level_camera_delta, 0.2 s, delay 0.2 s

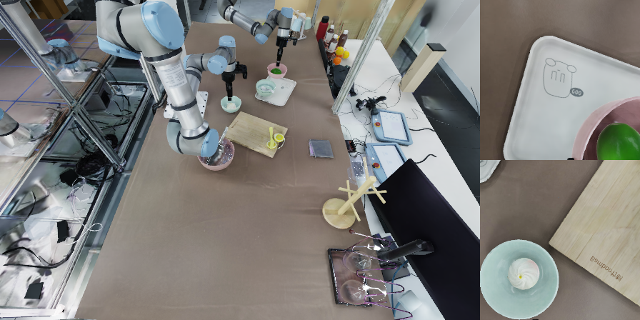R -57 828 1025, 0 100 -1, 11 0 -99, 68. L 271 865 1409, -7 95 -31, -19 -31 -93, 4. Camera 1009, 1 82 57, 100 -1 0

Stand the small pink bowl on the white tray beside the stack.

R500500500500500500499 L568560510500500500496
